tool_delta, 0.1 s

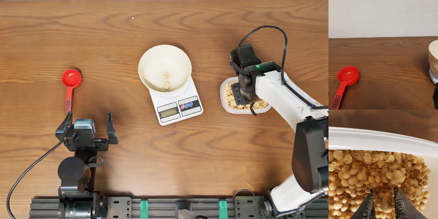R 272 823 316, 29 94 19, 93 -32 18, 21. L -205 713 212, -2 14 99, 100 3 2, 97. Camera 883, -1 95 31, 100 1 0

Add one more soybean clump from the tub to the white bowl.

R500502476500501500498 L500500500
